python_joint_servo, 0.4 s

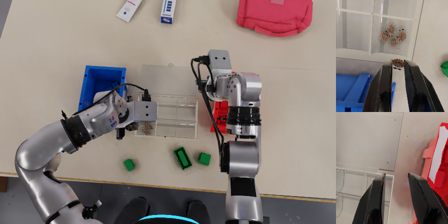R joints -94 -15 -7 60 32 88 -11, 403 -60 104, 37 24 -90, 19 -97 -18, 25. L joints -87 60 -73 -7 -34 56 -56, 281 119 68, 1 -26 -97, -98 -17 4, 12. Camera 112 6 767, 30 4 -95, 13 -99 0
right.servo_j([-1.649, -0.270, -0.121, 1.055, 0.560, 1.530, -0.194])
right.gripper.move(0.025)
left.servo_j([-1.525, 1.056, -1.281, -0.115, -0.588, 0.983, -0.982])
left.gripper.move(0.012)

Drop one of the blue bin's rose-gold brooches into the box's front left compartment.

right.servo_j([-1.632, -0.313, -0.340, 1.057, 0.645, 1.486, -0.564])
right.gripper.move(0.026)
left.servo_j([-1.462, 0.922, -1.256, -0.017, -0.596, 1.024, -0.854])
left.gripper.move(0.000)
